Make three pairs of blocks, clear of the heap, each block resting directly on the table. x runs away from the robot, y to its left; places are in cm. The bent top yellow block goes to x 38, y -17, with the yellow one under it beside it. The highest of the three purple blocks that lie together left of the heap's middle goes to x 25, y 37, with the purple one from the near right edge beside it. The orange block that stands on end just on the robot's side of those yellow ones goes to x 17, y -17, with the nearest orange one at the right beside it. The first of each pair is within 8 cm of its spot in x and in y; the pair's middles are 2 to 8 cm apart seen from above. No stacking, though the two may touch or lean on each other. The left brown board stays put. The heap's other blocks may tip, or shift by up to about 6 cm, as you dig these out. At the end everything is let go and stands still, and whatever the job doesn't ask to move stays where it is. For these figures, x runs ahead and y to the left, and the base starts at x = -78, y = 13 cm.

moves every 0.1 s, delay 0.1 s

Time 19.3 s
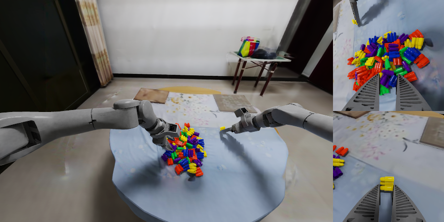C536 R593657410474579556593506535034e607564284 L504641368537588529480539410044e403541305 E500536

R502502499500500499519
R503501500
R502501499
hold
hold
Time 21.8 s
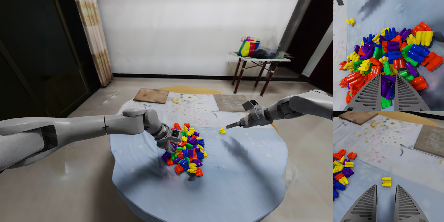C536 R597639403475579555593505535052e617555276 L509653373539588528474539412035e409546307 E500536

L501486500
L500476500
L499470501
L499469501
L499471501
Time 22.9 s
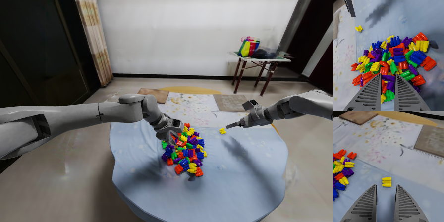C536 R597639403475579555593505535052e617555277 L509638373539588528474540412035e407539308 E500536

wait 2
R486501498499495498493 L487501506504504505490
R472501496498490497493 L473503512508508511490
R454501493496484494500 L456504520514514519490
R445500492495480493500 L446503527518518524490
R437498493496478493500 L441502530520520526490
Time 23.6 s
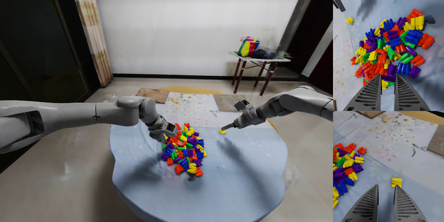C536 R584641401471583547587502550044e614555281 L495641378525590536454543422026e406535308 E500536

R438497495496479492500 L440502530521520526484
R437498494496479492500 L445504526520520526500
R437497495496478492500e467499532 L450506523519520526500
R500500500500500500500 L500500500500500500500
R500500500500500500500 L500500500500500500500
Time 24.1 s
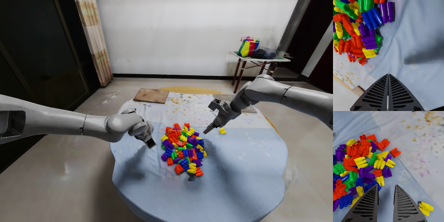C536 R556640398468589531566497575044e603553294 L469644390504581558419537454000e403530307 E500536

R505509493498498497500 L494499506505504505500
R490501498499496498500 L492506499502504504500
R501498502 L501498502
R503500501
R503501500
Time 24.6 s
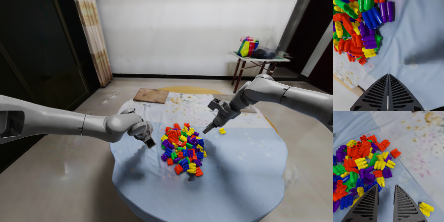C536 R556641397469590530565497576044e603554295 L468644391504580560418536456000e403529307 E500536

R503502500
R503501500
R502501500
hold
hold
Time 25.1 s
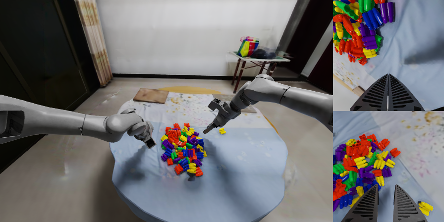C536 R557641397469590530565497576044e603554295 L469644391504580560417536457000e404529307 E500536

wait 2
L510494497
L521488494
L537486491495499498540
L545488489490499497540
L543497489480500494535
L537506488471501491512
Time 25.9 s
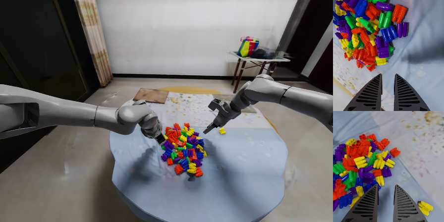C536 R557641397469590530565497576044e603554295 L483640387506586550419534452036e410527311 E500536

L526506494475500492505
L520507495481500495500
L512506495490500497500
L506503497497501499500
L502502497
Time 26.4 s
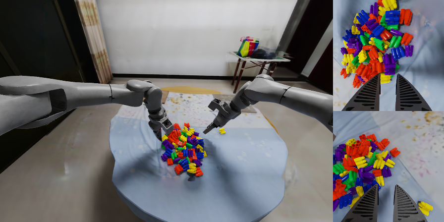C536 R557641397469590530565497576044e603554295 L493643384515597521421525443043e420525315 E500536

L502501498
L501501498
L501501498
L501500498
hold
L502510500
L502519501499499500500
L502525502
L502525503
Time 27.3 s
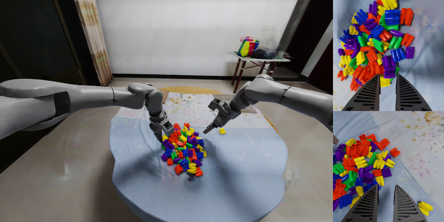C536 R557641397469590530565497576044e603554295 L494647384515597520422524442043e422527316 E500536

L502520503
L502515502
L501511503
L500510502
L500506502
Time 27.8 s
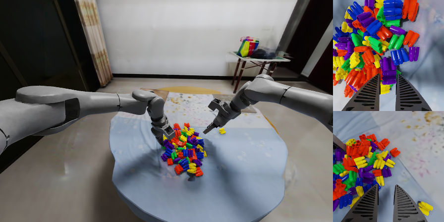C536 R557641397469590530565497576044e603554295 L495655385515597520422524442043e426532317 E500536

L499503501
L499501501501500500460
L499500501501500500460
L498500501500500500465
L497500502500500501465
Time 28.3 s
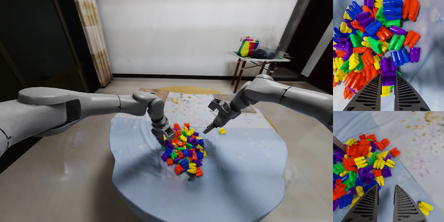C536 R557641397469590530565497576044e603554295 L495656385516597520422525442035e426532317 E500536

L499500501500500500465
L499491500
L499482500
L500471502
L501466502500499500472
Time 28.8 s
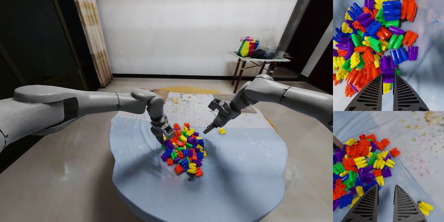C536 R557641397469590530565497576044e603554295 L495652385515597520421524443015e425531317 E500536

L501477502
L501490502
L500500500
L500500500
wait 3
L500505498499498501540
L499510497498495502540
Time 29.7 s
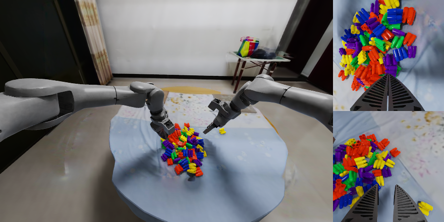C536 R557641397469590530565497576044e603554295 L495646385515597520422524442005e424527316 E500536

L498514495497494503540
L497515494497494503517
L499514496498495503508
L500512497498497502500e514499503
L502510499e513497503
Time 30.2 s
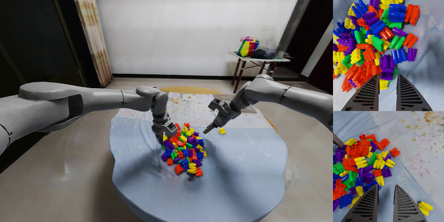C536 R557641397469590530565497576044e603554295 L494652383509598517427518434048e428530317 E500536

L503505505
L504505503
L504508500
L503506499
L502503499
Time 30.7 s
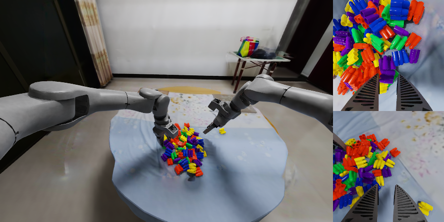C536 R557641397469590530565497576044e603554295 L494655384508598517427518433048e432530318 E500536

hold
hold
hold
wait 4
L497502498
L494503496
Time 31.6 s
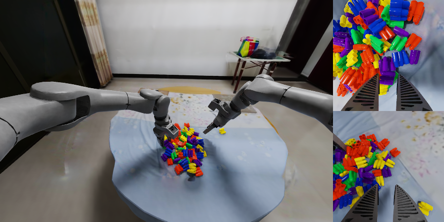C536 R557641397469590530565497576044e603554295 L495656384508598517427517434048e432530318 E500536

L491504494
L489503495
L487505494
L484507493
L480507490
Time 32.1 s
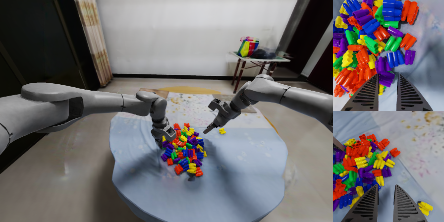C536 R557641397469590530565497576044e603554295 L492657382510598517427519435050e428530317 E500536

L477507487
L476507485e484494496
L479506485e486494496
L490498495
L496498501
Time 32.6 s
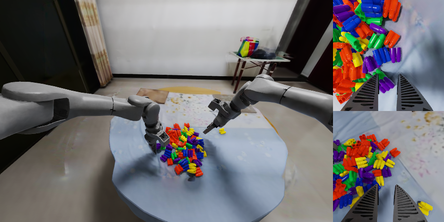C536 R557641397469590530565497576044e603554295 L484659376508598516426517435051e421529316 E500536

L499499501
hold
hold
L499500502
L499500501
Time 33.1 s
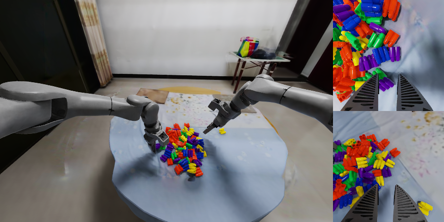C536 R557641397469590530565497576044e603554295 L483659376508598517427517434050e420528315 E500536

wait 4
L501491500
L501481501
L499478505498494499507
L498481508495488498507
L494488511492480497505
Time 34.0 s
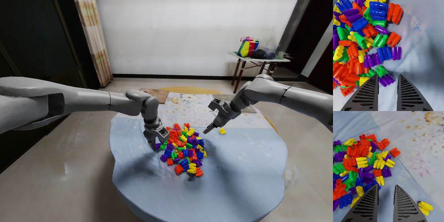C536 R557641397469590530565497576044e603554295 L483653377508599515431516430053e420526315 E500536

L494492512489475496500
L493496512488473496500
L493497511488474496500
L495499508491479497500e522499506
L497500506493485498500e520496505
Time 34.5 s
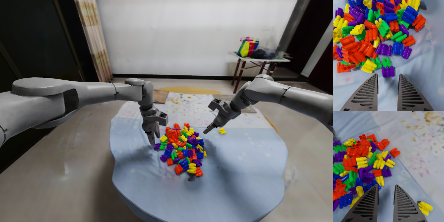C536 R557641397469590530565497576044e603554295 L480649381512599500467504406055e427527317 E500536

L498497507498493499500
L500498504
hold
hold
hold
